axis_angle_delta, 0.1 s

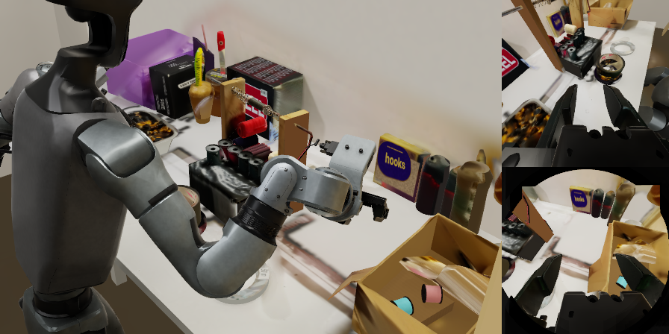R 310 -262 193, 72 35 -60, 42 -91 -4, 82. L 148 229 158, 53 -70 -48, -82 -56 -9, 38. Camera -225 -757 708, 48 69 -53, 82 -57 0

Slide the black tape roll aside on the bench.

left position: -0.1 -1.0 -0.4; rotation: 0.42 0.04 -0.91 4.7; gripper: 3.1
